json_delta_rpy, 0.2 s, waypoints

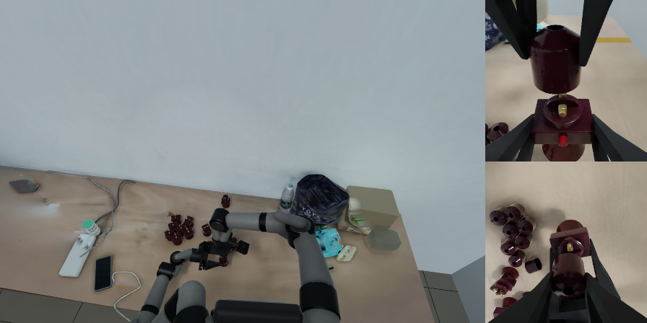R 319 122 179, 1 -1 -100, -98 21 -1, 28. L 315 130 108, 0 -98 -21, -100 0 1, 47. Camera -123 33 1240, 67 2 -74, 4 -100 1

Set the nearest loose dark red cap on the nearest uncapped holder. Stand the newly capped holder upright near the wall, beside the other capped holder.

{"right": {"position": {"x": -0.2, "y": -1.7, "z": -1.4}, "rotation": {"roll": -0.1, "pitch": 0.5, "yaw": 0.0}, "grip": 0.00}, "left": {"position": {"x": 1.0, "y": 0.9, "z": 1.8}, "rotation": {"roll": -0.1, "pitch": -0.3, "yaw": 0.3}, "grip": 0.02}}
